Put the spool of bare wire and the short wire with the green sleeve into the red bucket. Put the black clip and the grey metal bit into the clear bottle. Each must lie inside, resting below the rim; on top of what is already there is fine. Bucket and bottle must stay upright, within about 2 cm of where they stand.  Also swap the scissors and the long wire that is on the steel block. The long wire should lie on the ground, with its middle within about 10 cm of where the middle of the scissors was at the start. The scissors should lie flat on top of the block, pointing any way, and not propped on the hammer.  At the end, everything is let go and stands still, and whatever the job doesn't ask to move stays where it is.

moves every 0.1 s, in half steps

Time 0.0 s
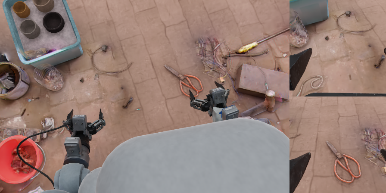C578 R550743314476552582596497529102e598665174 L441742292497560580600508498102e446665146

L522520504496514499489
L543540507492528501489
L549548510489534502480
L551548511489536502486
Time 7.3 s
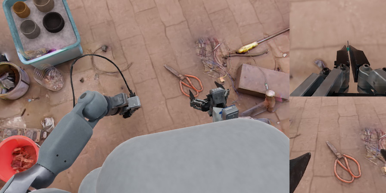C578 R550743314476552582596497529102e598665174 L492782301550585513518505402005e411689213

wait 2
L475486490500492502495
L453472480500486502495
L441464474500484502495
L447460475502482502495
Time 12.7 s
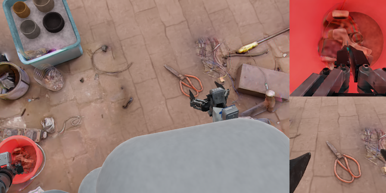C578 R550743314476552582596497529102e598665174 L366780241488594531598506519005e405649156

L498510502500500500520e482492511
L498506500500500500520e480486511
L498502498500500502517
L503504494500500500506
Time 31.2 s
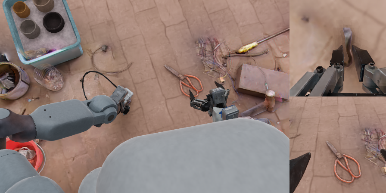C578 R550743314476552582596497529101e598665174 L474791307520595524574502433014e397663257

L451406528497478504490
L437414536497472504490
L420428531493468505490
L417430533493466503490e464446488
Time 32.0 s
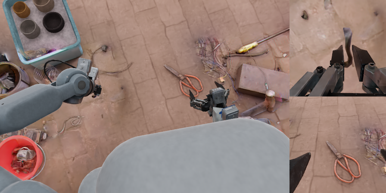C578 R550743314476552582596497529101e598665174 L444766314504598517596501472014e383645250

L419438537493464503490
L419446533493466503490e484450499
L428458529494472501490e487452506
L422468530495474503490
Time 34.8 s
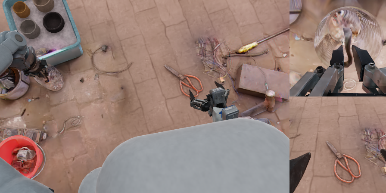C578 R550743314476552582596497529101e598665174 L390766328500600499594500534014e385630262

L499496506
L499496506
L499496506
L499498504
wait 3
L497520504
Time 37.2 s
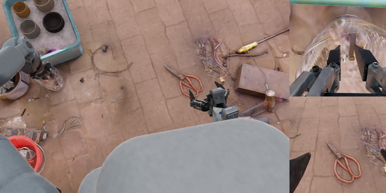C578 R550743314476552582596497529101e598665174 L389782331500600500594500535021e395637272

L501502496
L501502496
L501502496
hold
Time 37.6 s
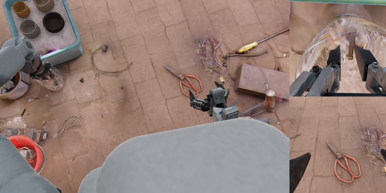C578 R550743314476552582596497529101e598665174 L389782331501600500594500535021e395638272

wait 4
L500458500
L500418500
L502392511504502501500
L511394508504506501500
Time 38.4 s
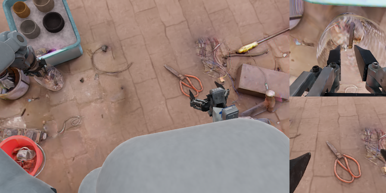C578 R550743314476552582596497529101e598665174 L388767330499600500594501535021e388627268

L536414504506518501506
L552430505510528502506
L571462502512530502512
L571486500512528502509
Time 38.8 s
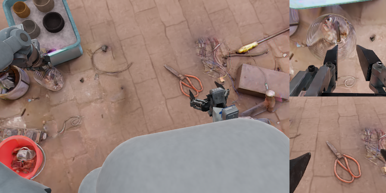C578 R550743314476552582596497529101e598665174 L398756332498600507598501518029e384618263

L572512496510530502506
L565522499512530502500e511496518
L557540497512530500500e514506523
L545548495510530500500
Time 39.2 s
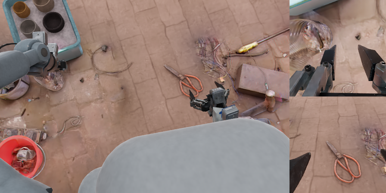C578 R550743314476552582596497529101e598665174 L410761334500599517600501496033e386619266

L532558493510528500500
L525564494510530500500
L519568493510528500500
L517566497510526500500
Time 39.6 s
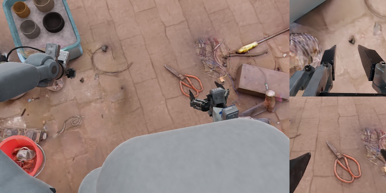C578 R550743314476552582596497529101e598665174 L417773334505597525597501475033e389626269

L507542495506516501500
L505536497504512501500e504530499
L508536503506516499500e506534499
L511542498507514497500
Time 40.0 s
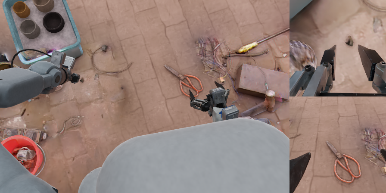C578 R550743314476552582596497529101e598665174 L419781334509596528593502464033e391632270

L504524501504508499500
L500520500502506500500
L501520504504508501500
L500522498504508501500
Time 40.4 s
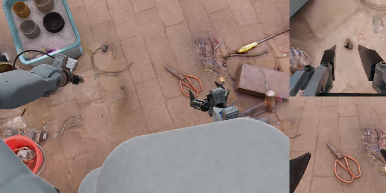C578 R550743314476552582596497529101e598665174 L420785334511595530591502459033e392635270

L499520496
L500516500502504500500
L502514502502506498500
L500516500502506498500
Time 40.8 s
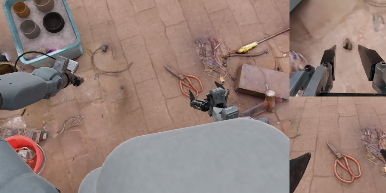C578 R550743314476552582596497529101e598665174 L421788334513594531590502456033e393637271

L496514499
L500508498
hold
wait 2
L502510500
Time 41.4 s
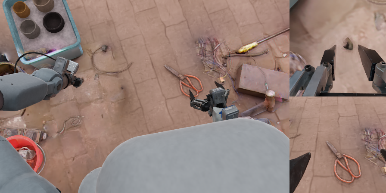C578 R550743314476552582596497529101e598665174 L421790334513594531590502455033e394639271

L502518500500498500500
L502520498
L502510502
L501508504
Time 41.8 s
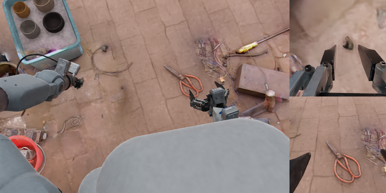C578 R550743314476552582596497529101e598665174 L421793334513594531590502456033e395641272

L501510504
L502514500500498500500
L502514500
L502508502
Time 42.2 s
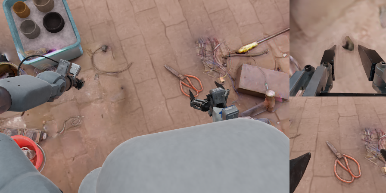C578 R550743314476552582596497529101e598665174 L421795334512594531590502456033e397643272

L501502504502498500495
L501500504502498500495
L504500501500500498494
L504500501500500498494
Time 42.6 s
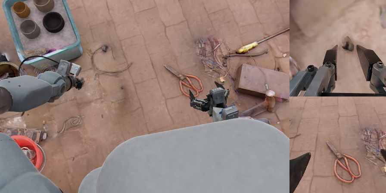C578 R550743314476552582596497529101e598665174 L421796334512594531590502457027e397644272

L499498504500500500494
L500500502500500500494
L500500502500500500494
L500498502500500500494
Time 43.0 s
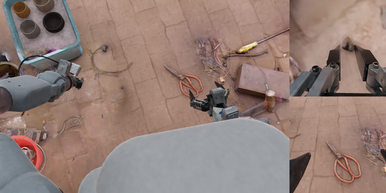C578 R550743314476552582596497529101e598665174 L421796334512594531590503457020e397644272

L502500500500500500494
L502500500500500500494
L502500500500500500494
L500500500500500500495
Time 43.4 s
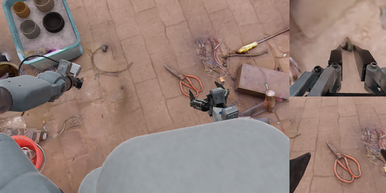C578 R550743314476552582596497529101e598665174 L421796334512594531590503457018e396642272

L500500500500500500495
L496456499496494501507
L492412499491490503500
L488386510489486502500
L489388504485484504500e460432473
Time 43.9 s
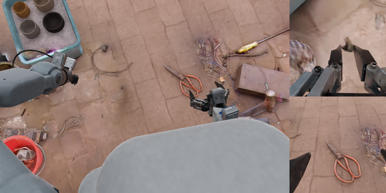C578 R550743314476552582596497529101e598665174 L418780333507597524594502465018e391631270

L485390504483482503500e464438472
L485388506483478503500
L468400509483480503500
L454414509486482502500
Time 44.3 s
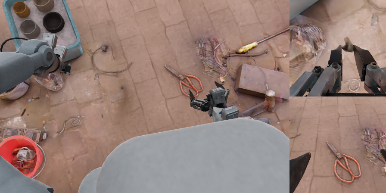C578 R550743314476552582596497529101e598665174 L413760332502599511598500478018e386620266

L432448505488482502500
L424476506489484502500e508468512
L421494501489486502500e514476523
L413498502489488504500
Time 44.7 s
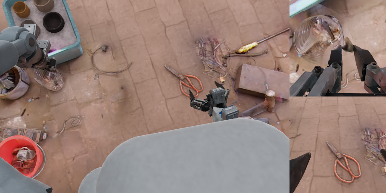C578 R550743314476552582596497529101e598665174 L400755332502600503599499488018e387615268

L423518501491490503500
L433538501495494503500e523514530
L457562493e530524538
L471570493
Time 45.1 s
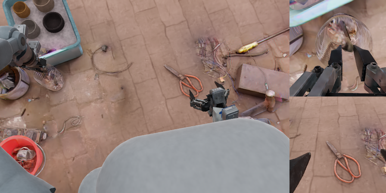C578 R550743314476552582596497529101e598665174 L391763332501600500600499492018e391618273

L487568494
L491558494
L492548499e528528525
L494526501e524508524
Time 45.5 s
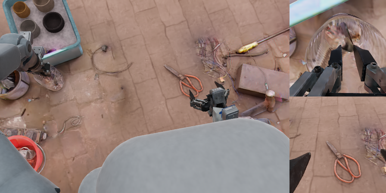C578 R550743314476552582596497529101e598665174 L391774332501600500600499492018e396626277

L490520496
L488522498
L494524497
L496522497e519510517
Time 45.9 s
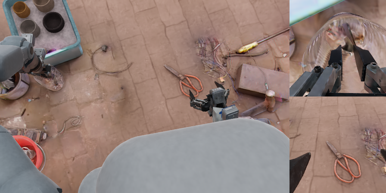C578 R550743314476552582596497529101e598665174 L390778332501600500600499492018e399628279

L496518499e523506520
L492516499
L490514498
L494516497
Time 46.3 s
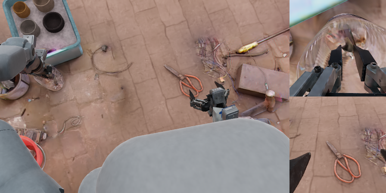C578 R550743314476552582596497529101e598665174 L390781332500600500600500492018e402630282

L496510497500500500514
L496506499500500500505e514498513
Le514496513
L492498501
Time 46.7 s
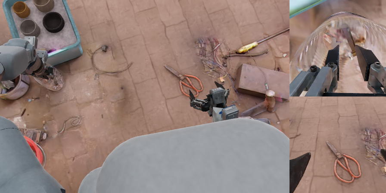C578 R550743314476552582596497529101e598665174 L390782331501600499600499492024e404631283

L491496503
L496498501
hold
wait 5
R524510504496500499489 L500470500
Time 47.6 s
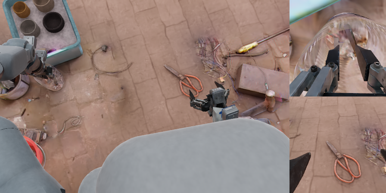C578 R551743314476552582596498529100e599665174 L389781331500600499600500492024e403629283

R550518506492502499489 L500440500
R545514508494502497491 L499450504
R541514507494502497486e526496514 L502452498
R550520506490502496488e530496517 L503442492
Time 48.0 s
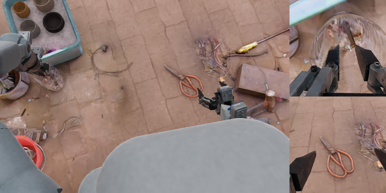C578 R559747315478557579596498528085e602665176 L389771331500600500600500492024e400620282

R543514507495500495491 L498452500e501450504
R541512507494500497486 L502452500e505448505
R552520507490502498488 L501442492
R543514509492502497492 L500452502
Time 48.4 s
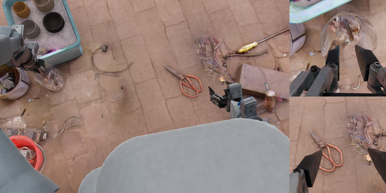C578 R569750316480561576596498527069e606664179 L389760332500600500600500492024e400609282

R541514509492502497487 L502452500500500500540
R550518506490502498489 L501440492498500500540e505442495
R543512507492502497492 L500452500500500500540e513450504
R543514507492502497486 L500480502500502500540
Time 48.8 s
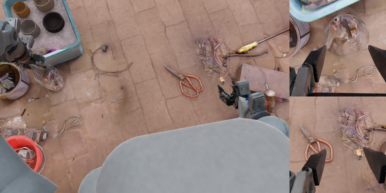C578 R576753316482566573596497526058e609665181 L389750333500600500600500492063e400600281

R551520509488502496488e538494529 L501502492498500500538
R569524512487502496481e547490536 L498502498500500502525
R569522512487502496486 L500502498500500500512e525492520
R569524510487504496480 Le531490523
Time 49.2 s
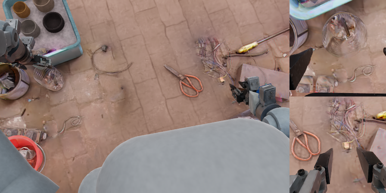C578 R589758318484573566597498525035e617663188 L390751332501600500600499492100e402599282

R567522511487504496486 L494498499
R567522509487502496492e551478545
R567522511487502496500e558470550
R570526508487502494500 Le525492518
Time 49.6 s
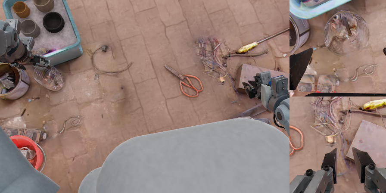C578 R602762320487580559597498524024e625660197 L389751331501600500600499492100e404599284

R566528505487504496500 Le529492521
R568526507486504498500e544472552
R569522512487502496500e553462562
R572524508487502494500
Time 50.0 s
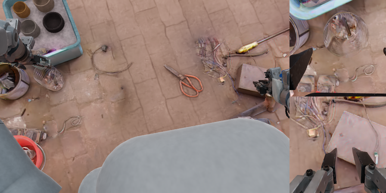C578 R615766321490585552598498522024e633655207 L389751331500600500600500492100e407598285

R566528505486504498500
R540518503492502499500e531468544
R538516504494502497500e534460548
R537522498492500497500
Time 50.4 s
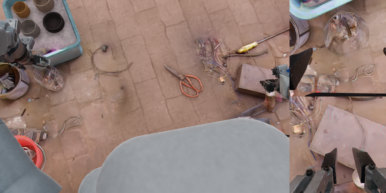C578 R623770322492588547598498520024e639650215 L389751331500600500600500492100e407598286

R541522499492500497500
R524512502e518474536
R516514501496502499500e520472540 Le509498506
R516518499 Le509498506
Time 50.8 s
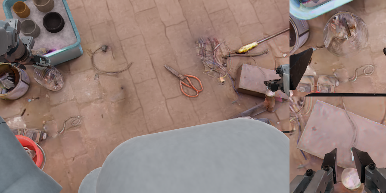C578 R628773322492589544598498520024e641647221 L389751332501600500600499492100e408598286

R514520498496500499500
R512516502e507488530
R510512502496500499500e511482532
R512512500
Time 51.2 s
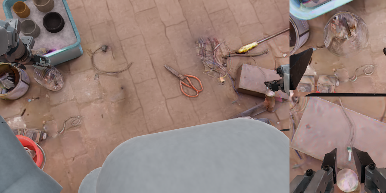C578 R630776322493590542598499520024e643645226 L389751332500600500600499492100e408598287

R510514500496500497500
R508512499
R502506498e505488517
Re508486515
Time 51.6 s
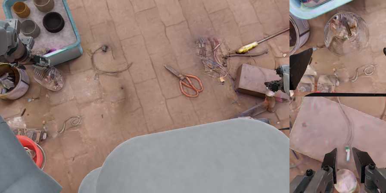C578 R631778322493591541598498520024e643645228 L389751331500600500600500492100e408598287

hold
hold
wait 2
R502506500
R504512501
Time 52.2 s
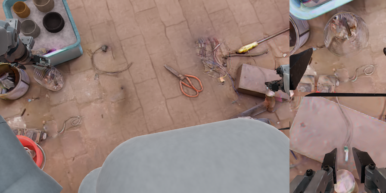C578 R631778322494591541598498520024e643644229 L389751332500600500600499492100e408598287

R504514499
R503514496e502496514
R500516498e503494519
R505516497
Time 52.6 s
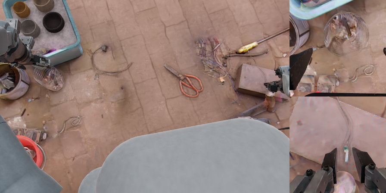C578 R632781322493591541598498520024e643645231 L389751332500600500600499492100e408598287

R502512498
R502510498
R498510498
R498510498
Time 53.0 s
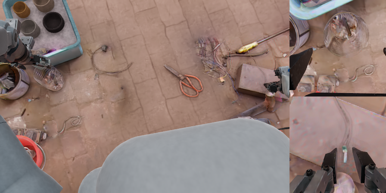C578 R632783322494591541598498520024e643646232 L389751332500600500600499492100e408598287

R498510498e502496514
R498508498e504492515
R504508499
R502508500
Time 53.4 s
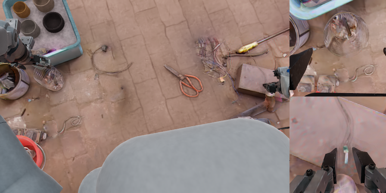C578 R632785322494591541598498520024e643646233 L389751332500600500600499492100e408598287

R500508498
R498508498
R498510498
R500500500
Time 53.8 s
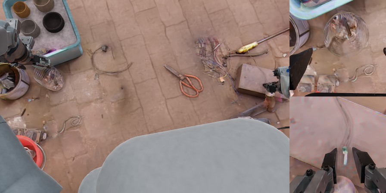C578 R632785323494591541598498520024e642647234 L389751332500600500600499492100e408598287

R500500500
hold
hold
R499502496500500500475
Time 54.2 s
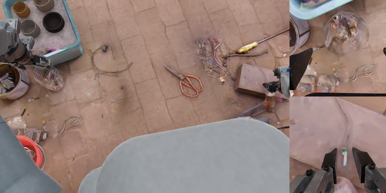C578 R632785323494591541598498520024e642647234 L389751332500600500600499492100e408598287

R498502498500500500475
R498502498500500500485
R500502498500500500494
R500502498500500500494
R500502500500500500494
R483470503500494500494
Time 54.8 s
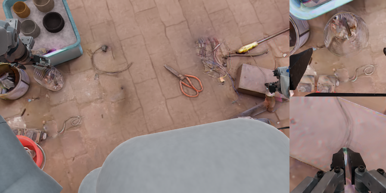C578 R632785322493591541598498520007e643646234 L389751332500600500600499492100e408598287

R466440509500490500494
R446446521500484500494
R429472523500480500494
R424490520500478502494
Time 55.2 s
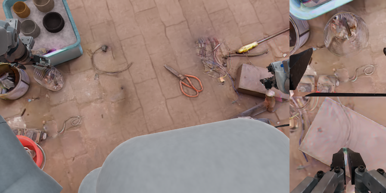C578 R622777325490591540595497532007e644642236 L389751332500600500600499492100e408598287

R424496520502478502494e496512524
R426500520502478502494e493514527
R428500520500474500494
R427502522500474500494
